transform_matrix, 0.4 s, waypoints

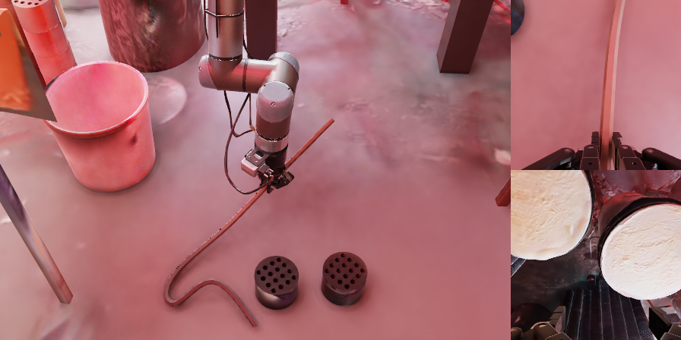R 373 -379 1159, 46 -1 -89, 3 100 0, 88. L -603 243 87, 4 6 -100, 56 83 7, 16. Camera -1491 173 1205, 64 7 -76, 9 -100 -2
right matrix: -0.889 0.025 0.458 0.373 0.023 1.000 -0.010 -0.379 -0.458 0.001 -0.889 1.159; gripper: 0.088
left matrix: -0.830 0.556 0.044 -0.603 0.558 0.828 0.060 0.243 -0.003 0.075 -0.997 0.087; gripper: 0.016

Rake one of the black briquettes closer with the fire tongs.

left matrix: -0.921 0.388 0.031 -0.621 0.390 0.919 0.066 0.271 -0.003 0.073 -0.997 0.086; gripper: 0.000
